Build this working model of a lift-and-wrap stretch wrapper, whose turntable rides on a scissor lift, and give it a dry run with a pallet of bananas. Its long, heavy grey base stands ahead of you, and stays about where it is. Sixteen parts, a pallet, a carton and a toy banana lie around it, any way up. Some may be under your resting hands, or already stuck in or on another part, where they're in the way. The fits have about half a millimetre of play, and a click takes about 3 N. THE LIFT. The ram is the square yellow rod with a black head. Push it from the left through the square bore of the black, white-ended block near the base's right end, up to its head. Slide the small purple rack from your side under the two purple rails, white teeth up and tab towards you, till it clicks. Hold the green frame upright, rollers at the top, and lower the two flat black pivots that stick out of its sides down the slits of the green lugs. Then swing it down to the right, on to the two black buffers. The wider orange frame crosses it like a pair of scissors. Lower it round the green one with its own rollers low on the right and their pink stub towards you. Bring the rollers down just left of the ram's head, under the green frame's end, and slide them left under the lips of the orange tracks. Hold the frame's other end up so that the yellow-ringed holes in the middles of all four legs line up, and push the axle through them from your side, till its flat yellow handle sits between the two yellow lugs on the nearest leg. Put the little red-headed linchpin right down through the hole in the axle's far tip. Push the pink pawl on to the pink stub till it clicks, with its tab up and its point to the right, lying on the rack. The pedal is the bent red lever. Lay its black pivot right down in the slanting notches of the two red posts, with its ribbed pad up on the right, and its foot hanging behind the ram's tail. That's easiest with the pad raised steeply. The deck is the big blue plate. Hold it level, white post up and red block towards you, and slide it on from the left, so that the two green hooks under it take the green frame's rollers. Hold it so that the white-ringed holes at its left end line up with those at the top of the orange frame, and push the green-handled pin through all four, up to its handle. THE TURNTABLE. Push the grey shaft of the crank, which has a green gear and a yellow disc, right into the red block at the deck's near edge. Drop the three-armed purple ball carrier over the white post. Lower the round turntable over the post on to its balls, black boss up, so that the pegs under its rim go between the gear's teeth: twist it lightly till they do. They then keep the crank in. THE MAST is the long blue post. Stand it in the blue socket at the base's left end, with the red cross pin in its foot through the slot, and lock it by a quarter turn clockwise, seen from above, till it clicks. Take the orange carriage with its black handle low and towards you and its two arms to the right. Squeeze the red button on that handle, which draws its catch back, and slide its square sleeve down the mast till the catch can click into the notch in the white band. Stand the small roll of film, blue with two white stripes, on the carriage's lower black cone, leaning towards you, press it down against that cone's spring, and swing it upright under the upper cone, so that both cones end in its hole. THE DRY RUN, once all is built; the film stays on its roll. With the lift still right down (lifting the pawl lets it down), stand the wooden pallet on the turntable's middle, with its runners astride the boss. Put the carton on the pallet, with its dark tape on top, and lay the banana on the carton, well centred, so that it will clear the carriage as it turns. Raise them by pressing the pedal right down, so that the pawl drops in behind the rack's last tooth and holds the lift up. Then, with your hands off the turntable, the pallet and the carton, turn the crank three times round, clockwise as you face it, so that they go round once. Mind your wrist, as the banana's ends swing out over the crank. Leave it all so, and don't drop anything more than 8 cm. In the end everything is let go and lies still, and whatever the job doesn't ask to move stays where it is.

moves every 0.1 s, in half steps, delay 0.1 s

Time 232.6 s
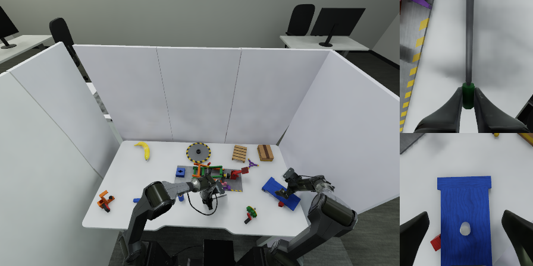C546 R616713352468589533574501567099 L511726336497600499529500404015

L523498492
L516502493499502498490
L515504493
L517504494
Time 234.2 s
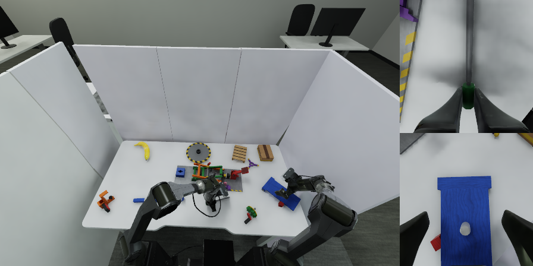C546 R616713352468589533574501567099 L515730335496600498528499404015

L503494501
hold
hold
hold
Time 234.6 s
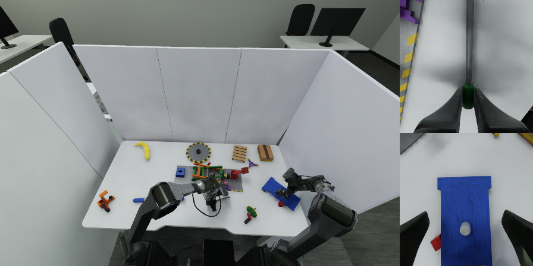C546 R616713352468589533574501567099 L515729335497600498528499404015

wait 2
L500506500499498498490
L500512500
L500516500
L497520499
L495520498
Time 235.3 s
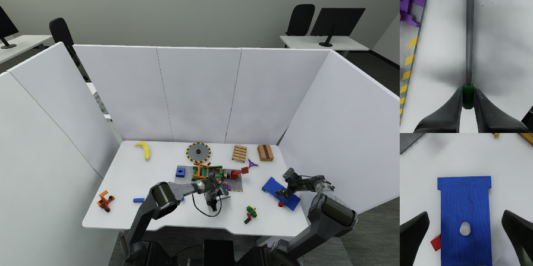C546 R616713352468589533574501567099 L516729335499600499528499404015

L492518497
L492518497
L492516497
L492516497
L492516497
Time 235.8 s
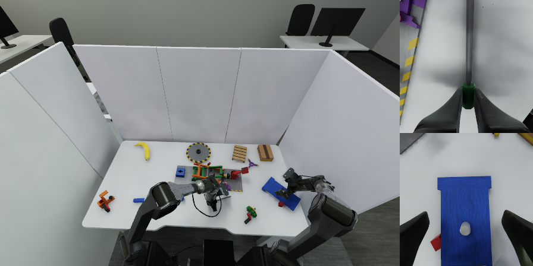C546 R616713352468589533574501567099 L516730335499600499528499404015

L495514498
L496508500
hold
hold
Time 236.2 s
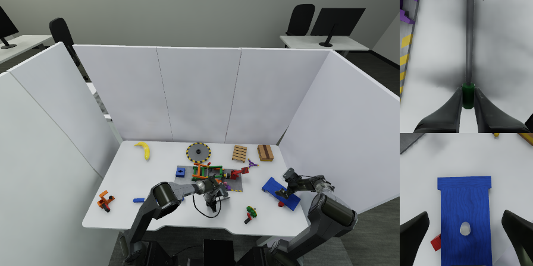C546 R616713352468589533574501567099 L515732335498600498528499404015

hold
L500500500500498500518
L501500502500498500518
L500500500500498500513
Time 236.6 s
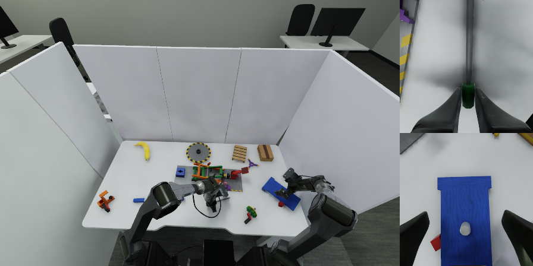C546 R616713352468589533574501567099 L515732335498600498529499404030

hold
hold
hold
L495488518507498497500
L489476534515496495500
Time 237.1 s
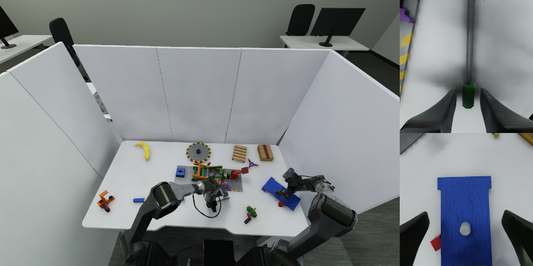C546 R616713352468589533574501567099 L515732335498600498529499404031

L478490569537494484500
L470504603553494472500
L476514594556500453500
L489510568550508440500
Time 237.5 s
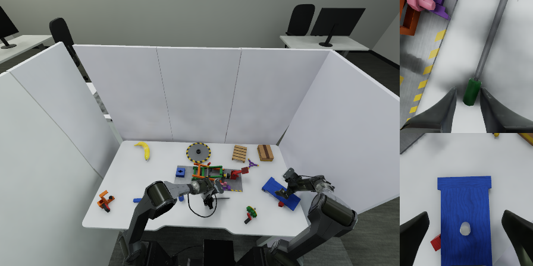C546 R616713352468589533574501567099 L511732346511597520535515407031

L497500519534510428500
L499494478519512424500
L500500500500500500500
L500500500500500500500
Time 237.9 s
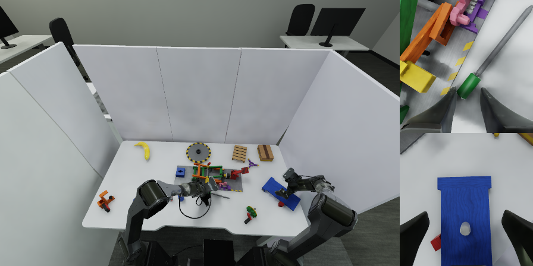C546 R616713352468589533574501567099 L512732351531590531538518409031

L494504496497500512500
L494504496
L496504495
L496504495
